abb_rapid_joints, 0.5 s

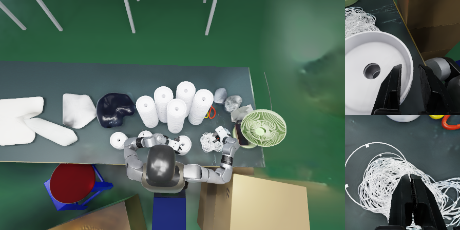R joints 1 -60 -23 3 12 38 69, 239 -321 90, 48 35 -80, 58 -82 -1, 1. L joints -54 29 -46 -39 -34 64 -45, 122 -89 143, -31 -75 -59, -93 37 2, 20. Camera -19 -33 1155, 35 -1 -94, 2 -100 1
T_ROB_R: MoveAbsJ [0.6,-59.8,-22.6,2.6,12.1,37.7,69.3], vmax, fine, tool0;
T_ROB_R: g_MoveTo 0.7;
T_ROB_L: MoveAbsJ [-54.1,28.9,-45.8,-39.4,-34.2,64.5,-45.2], vmax, fine, tool0;
T_ROB_L: g_MoveTo 19.8;

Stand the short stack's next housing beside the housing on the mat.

T_ROB_R: g_MoveTo 0.0;
T_ROB_L: MoveAbsJ [-54.8,28.6,-45.0,-39.4,-34.7,65.3,-45.3], vmax, fine, tool0;
T_ROB_L: g_MoveTo 0.0;
